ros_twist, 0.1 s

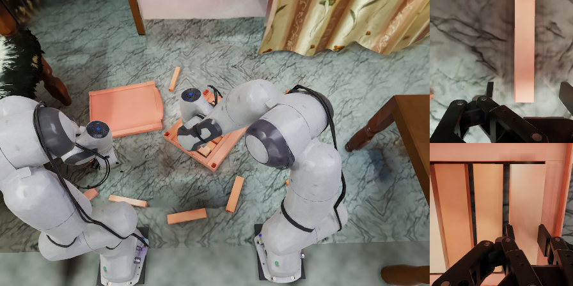R 420 28 52, -1 1 -100, -79 61 1, 32. L 351 442 27, 8 32 -94, 97 -25 0, 80. Camera -129 -30 1114, 46 -3 -89, -3 -100 2

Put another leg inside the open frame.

right_twist: {linear: {x: 0.000, y: 0.000, z: -0.005}, angular: {x: 0.00, y: 0.00, z: 0.00}}
right_gripper: {position: 0.000}
left_twist: {linear: {x: 0.003, y: -0.005, z: -0.004}, angular: {x: -0.03, y: -0.01, z: 0.00}}
left_gripper: {position: 0.080}
